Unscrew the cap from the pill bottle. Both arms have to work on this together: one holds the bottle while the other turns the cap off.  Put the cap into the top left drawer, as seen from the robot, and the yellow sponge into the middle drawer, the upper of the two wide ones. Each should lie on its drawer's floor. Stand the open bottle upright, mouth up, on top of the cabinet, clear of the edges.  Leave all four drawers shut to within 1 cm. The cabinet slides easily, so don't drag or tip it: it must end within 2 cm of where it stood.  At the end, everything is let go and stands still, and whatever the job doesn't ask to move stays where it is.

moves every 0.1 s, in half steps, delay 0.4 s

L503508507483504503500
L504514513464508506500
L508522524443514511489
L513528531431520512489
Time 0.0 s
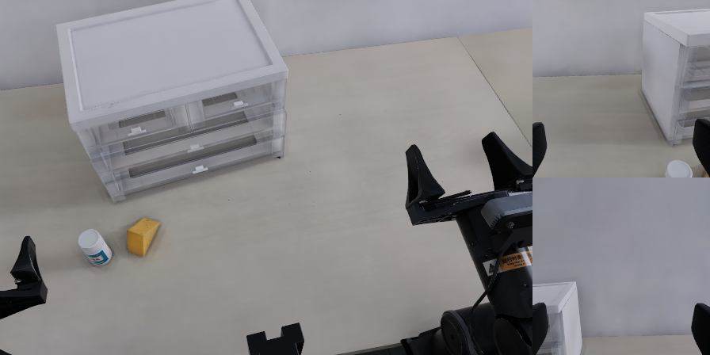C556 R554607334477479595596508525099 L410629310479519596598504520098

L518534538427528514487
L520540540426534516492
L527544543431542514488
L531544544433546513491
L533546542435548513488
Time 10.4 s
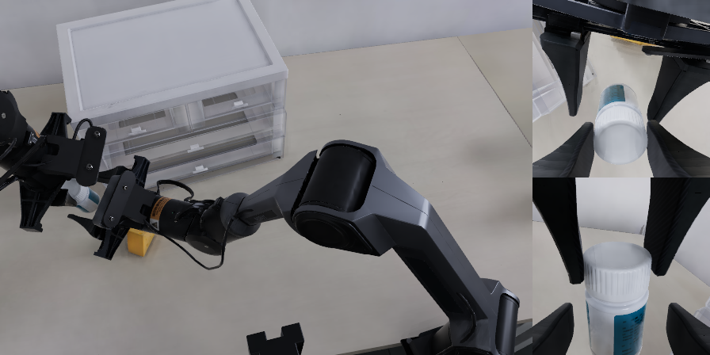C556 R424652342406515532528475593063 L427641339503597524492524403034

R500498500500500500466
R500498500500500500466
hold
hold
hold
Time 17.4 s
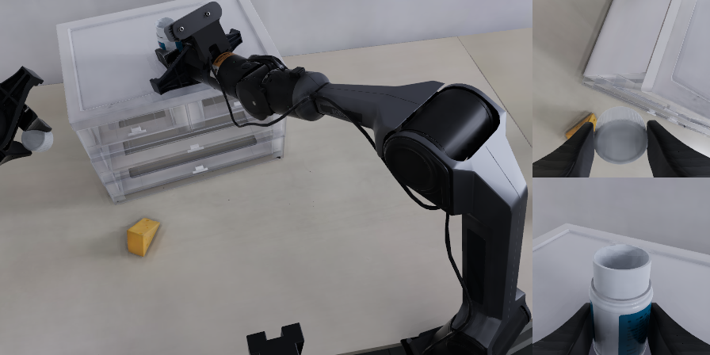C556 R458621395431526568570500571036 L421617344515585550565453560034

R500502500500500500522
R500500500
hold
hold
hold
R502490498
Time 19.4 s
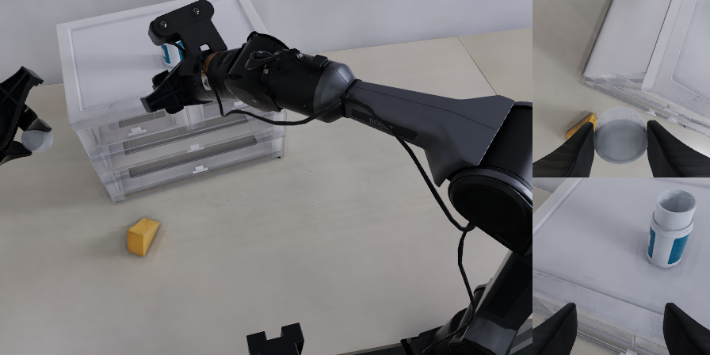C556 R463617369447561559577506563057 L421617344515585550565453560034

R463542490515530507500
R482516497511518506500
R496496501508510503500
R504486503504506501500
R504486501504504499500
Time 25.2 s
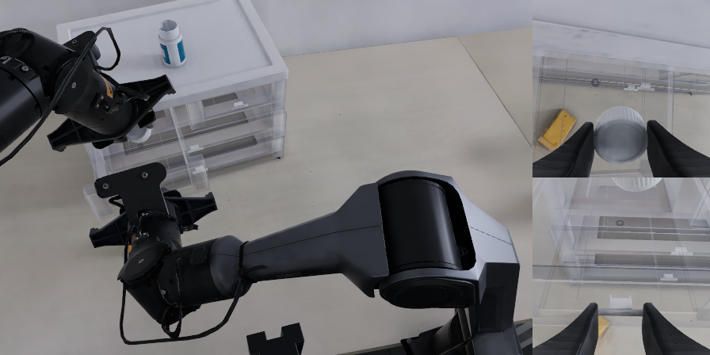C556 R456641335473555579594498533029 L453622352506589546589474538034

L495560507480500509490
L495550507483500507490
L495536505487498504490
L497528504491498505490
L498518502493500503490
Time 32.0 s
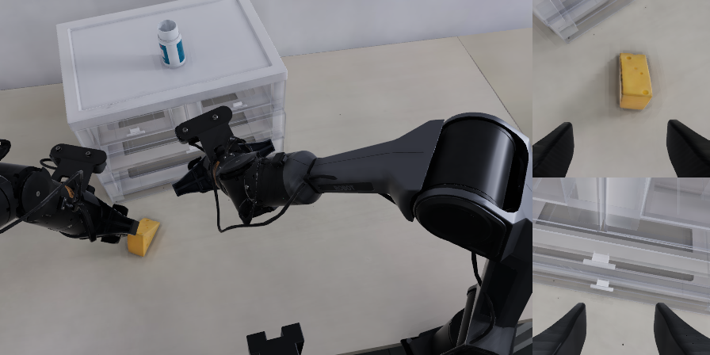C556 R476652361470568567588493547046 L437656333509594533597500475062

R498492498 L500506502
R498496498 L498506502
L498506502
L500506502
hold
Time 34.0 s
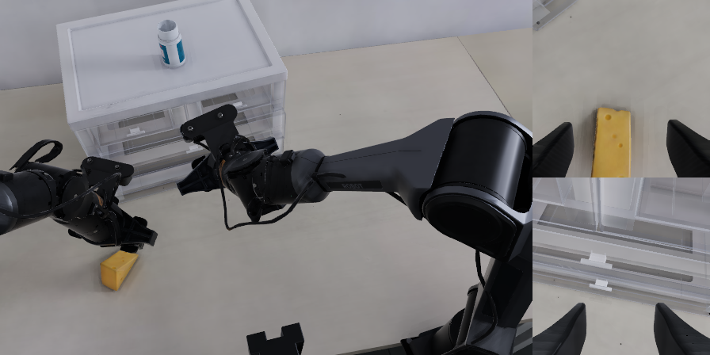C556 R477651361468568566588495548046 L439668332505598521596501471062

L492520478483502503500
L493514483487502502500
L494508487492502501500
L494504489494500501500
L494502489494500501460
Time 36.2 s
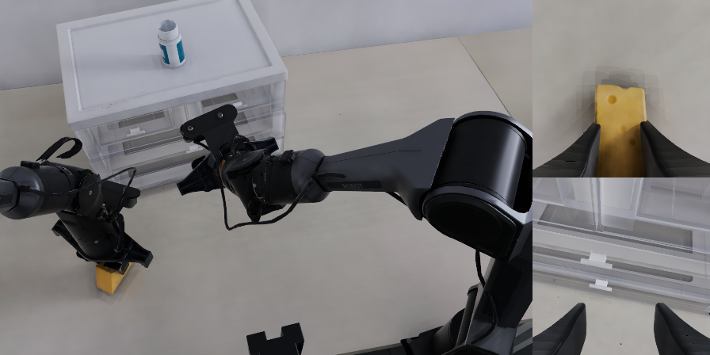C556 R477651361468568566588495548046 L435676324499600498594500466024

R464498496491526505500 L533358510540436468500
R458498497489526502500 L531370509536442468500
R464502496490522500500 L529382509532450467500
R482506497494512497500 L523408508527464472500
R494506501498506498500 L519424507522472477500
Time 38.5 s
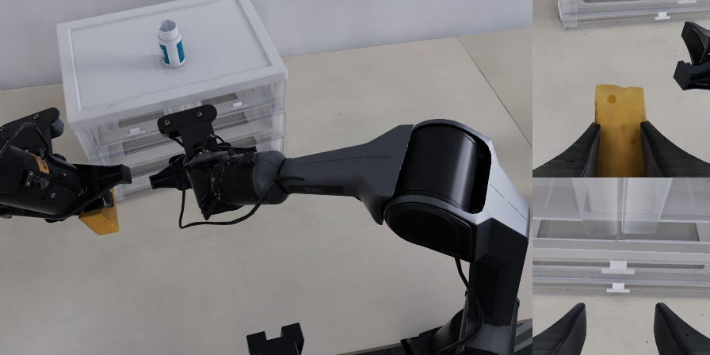C556 R470652360477571567594499533046 L442630327516592537596476516024

R486520534
R488508522
R491504517
R494502511
R497500508
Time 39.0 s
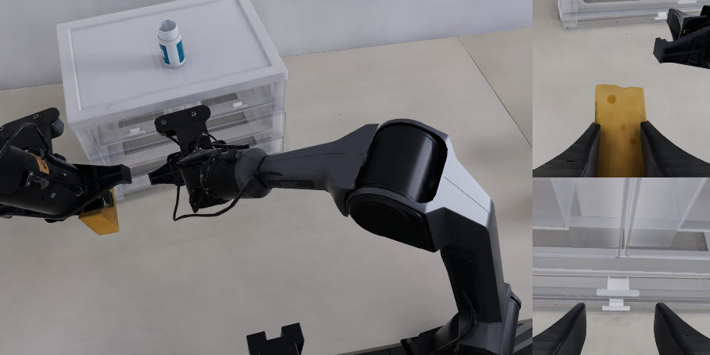C556 R467659367480571567595497532046 L442630327516592537596476516024

R497500506
R497500504
hold
hold
R499500504498500502475
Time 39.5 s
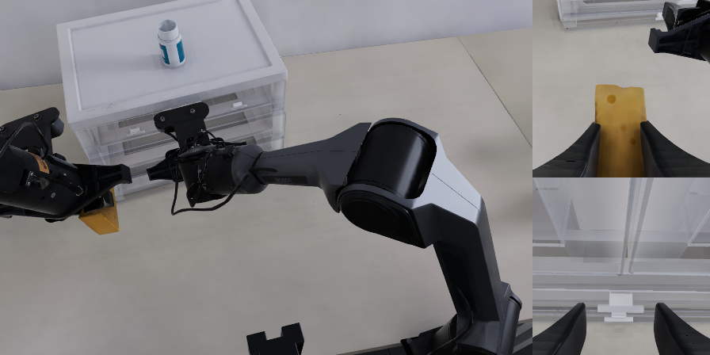C556 R466660369479571567595498531046 L442630327516591537596476516024

R500500502498500500475
R500500500500500500487
R500500500500502500492
R500500500500502500492
R500500500500502500492
hold
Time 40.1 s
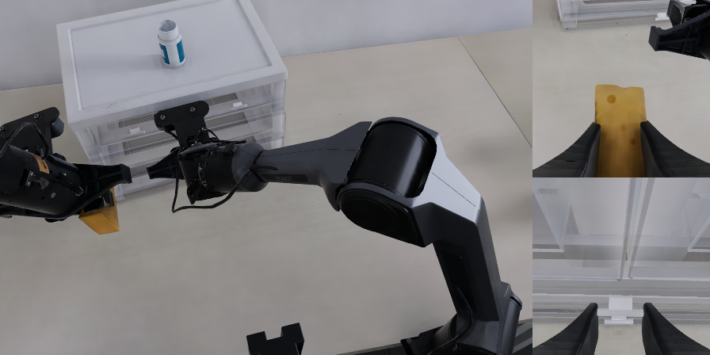C556 R466660370479571567595498532029 L442630327516591537596476516024

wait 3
R504500478
R511502459498500500490
R523502437496500499490
R531502416
R533502404494500499490
R533502402494500499490
R533502402494500499490
R533502402
R530502410494500499490 L518508527494496501500
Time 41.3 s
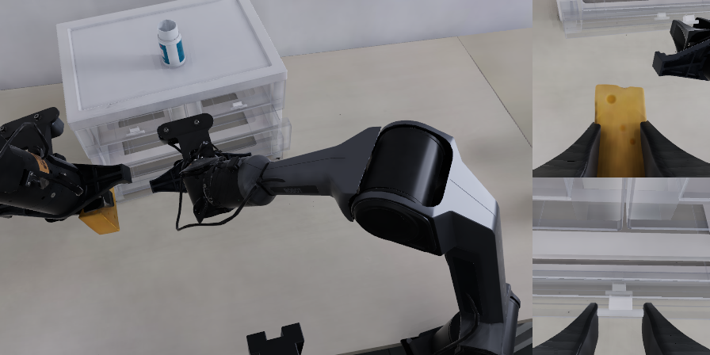C556 R469660361479572566595498531029 L442630327516591537596476516024

R528502420 L535518555487492502500
R523500437 L546530575483488503500
R519500448 L547540581481486507500
R512500466 L537538569483488507500
R508500477 L527532553485490507500
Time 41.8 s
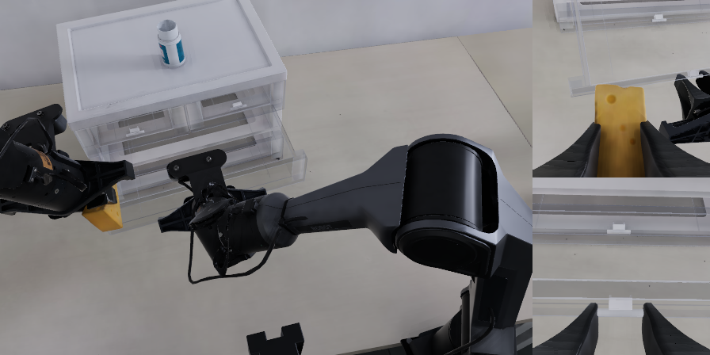C556 R475660344480574564595499531029 L444630329517592536595476517024

R507500485 L513526529488494508500
R506500487 L504520513491496507500
R506500487 L498528502490498508500
R506500487 L494538497488500508500
R506500491 L493554495484500509500
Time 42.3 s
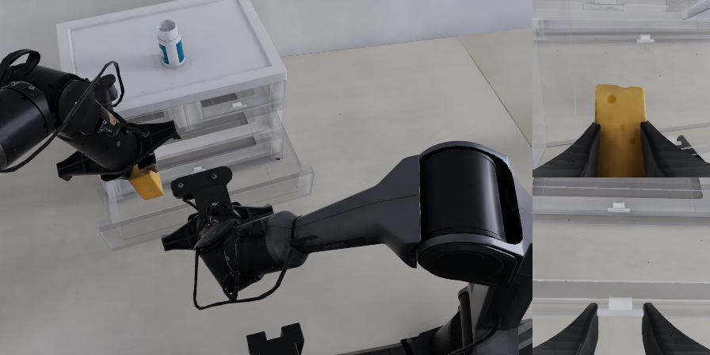C556 R477660338480574564595499531029 L454635345513595529594478527024

R503500494 L493564493482500511500
L493572493482500511500
L493576491482502511500
L493568491484502509500
L492560490484502509500
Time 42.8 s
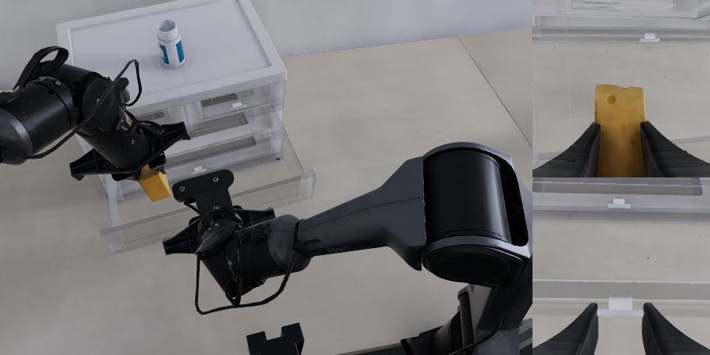C556 R477660336480575564595499531029 L455641346511597524594482530024

L491546492488502508500
L491538492491502507500
L493526493493502507500
L491520492495502505500
L491516492495502505528
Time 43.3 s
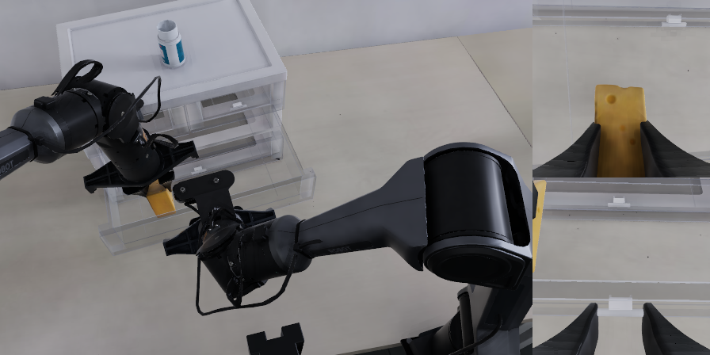C556 R477660336480575564595499531029 L455652346507599514594489531024

L491514492495502505528
L491514492495502505516
L491514492495502505500
L491510492
L493508493
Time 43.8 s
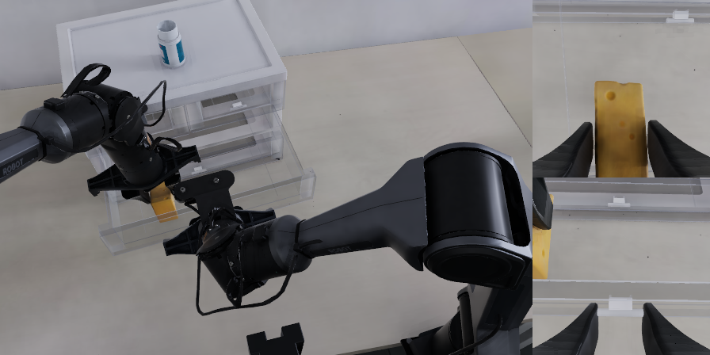C556 R477660336480575564595499531029 L456654346506599513595490531043

L495506493
L497504495
hold
hold
hold
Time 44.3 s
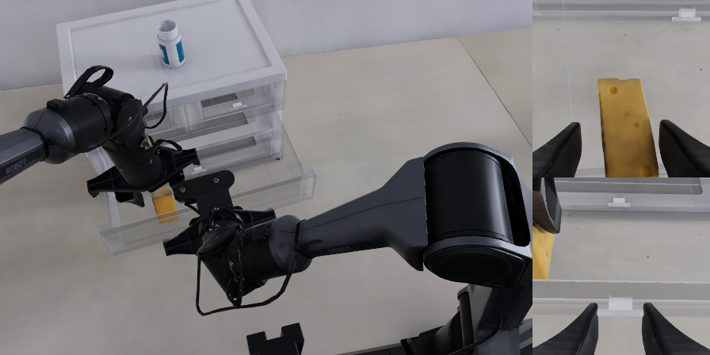C556 R477660336480575563595499531029 L455655345505599512595492531051

L500478500505498497500
L498458502511498496500
L497430504517500493500
L497406506522500490500
L485396506524496488500
L473392505527494484500
L450400506527490482510
L437410503528488480510
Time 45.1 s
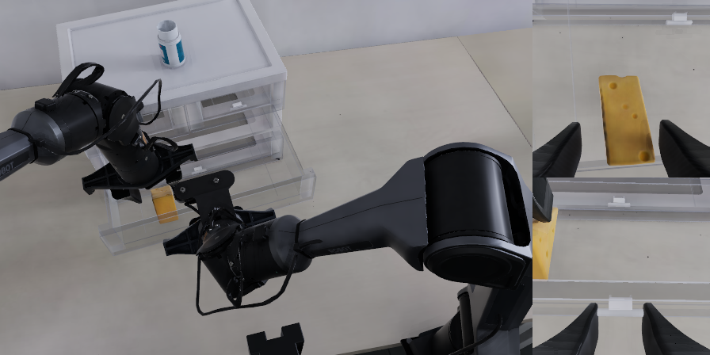C556 R477660336480575563595499531029 L455650345506599516595489530051

R492500523 L441434498521488483505
R486498546 L453448500519490485500
R475496577504498501490 L477464504514494490500
R467496600506500501490 L493476505511496494500
R463496609508500501490 L501482506509498495500
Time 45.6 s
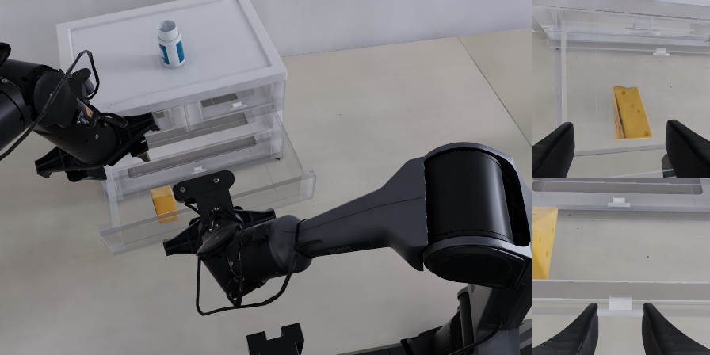C556 R477660336480575563595499531029 L445632345512594531592477533061

R462496615508500501490 L503486507507498495500
R462496613510500502490 L503484507507498495500
R462496613510500502490 L503484507507498495500
R471498586508500501490 L503486505507500495500
R482498560 L501492504
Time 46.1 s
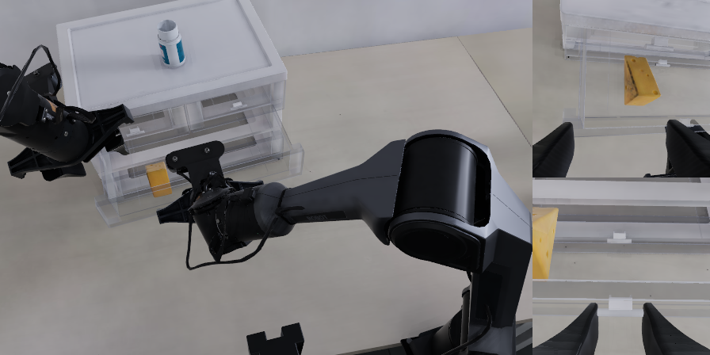C556 R472660351480574564595499531029 L440629344514592535590473535061

R490500537 L502496502
R493500527
R494500521
R497500516
R498500512500500498518
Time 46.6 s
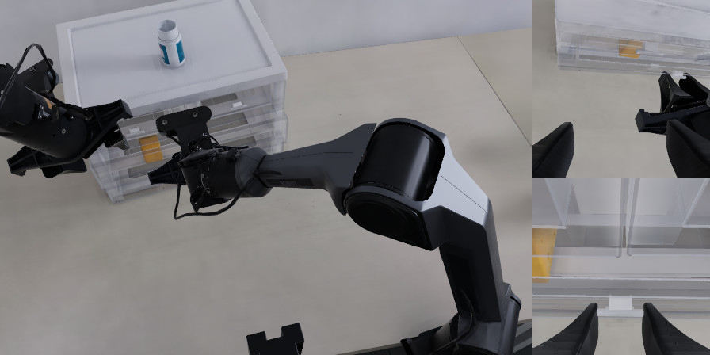C556 R467660367478572566595499531029 L441627345516591539589469534061

R498500512500500498518
R500500512502500498512
R502502511
R504504511
R505502509
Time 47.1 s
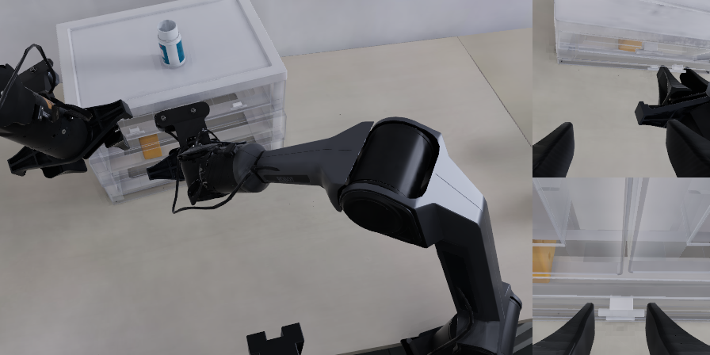C556 R466660369478572566595499532039 L441627345517591539589469534061

R503500507
R506494489
R510486475
R516478456
R520472441
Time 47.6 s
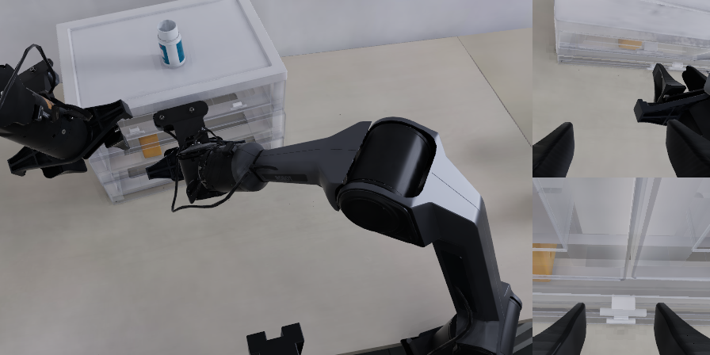C556 R466660370478572566595499532046 L441627345517591539589469534061

R519470436
R519472438
R519478450
R517486458
R515494472
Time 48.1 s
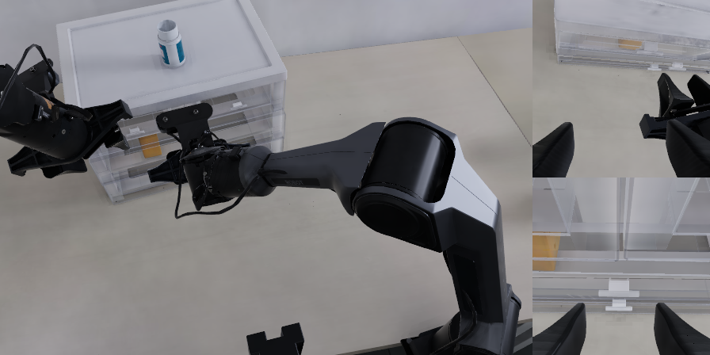C556 R468656365478571567595500532046 L441627345517591539589469534061

R514498480
R511502484
R511504486
R510504488
R510502488
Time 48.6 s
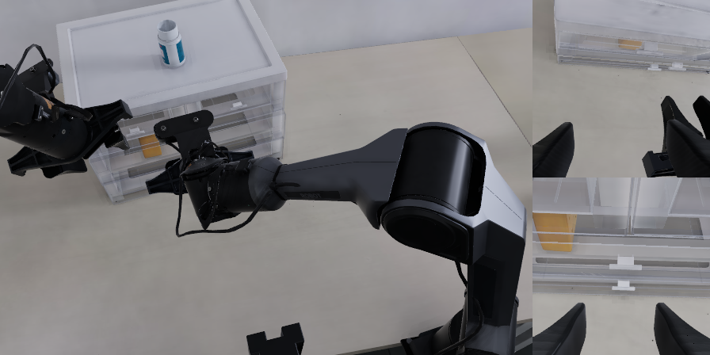C556 R469652358477570567594499533046 L441627345517591539589469534061

R508502489
R503500492
hold
hold
hold
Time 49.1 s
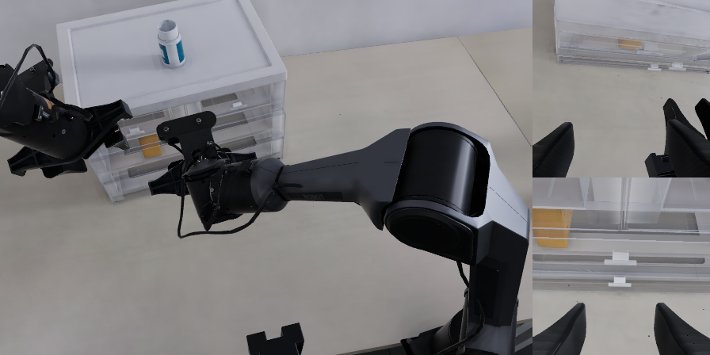C556 R470652358478571567595499532046 L441627345517591539589469534061

hold
hold
hold
hold
hold
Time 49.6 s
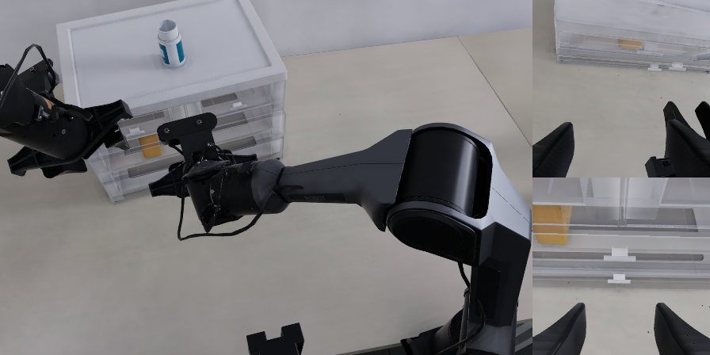C556 R470652357478571567595499532046 L441627345517591539589469534061

hold
hold
hold
hold
hold
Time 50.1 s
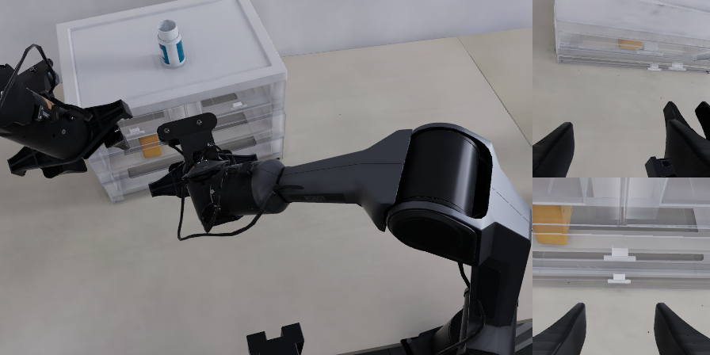C556 R470652357478571567595499532046 L441627345517591539589469534061

hold
hold
hold
hold
hold
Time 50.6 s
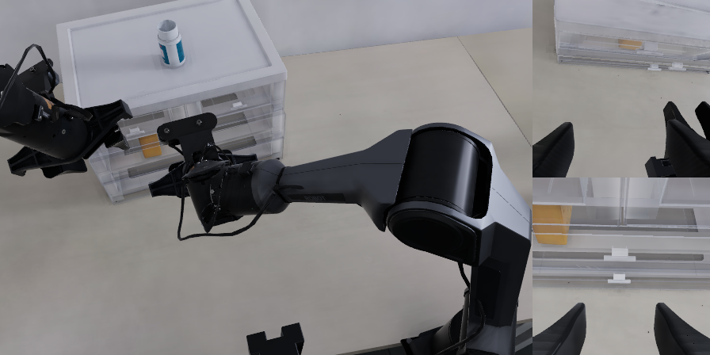C556 R470652357478571567595499532046 L441627345517591539589469534061

done
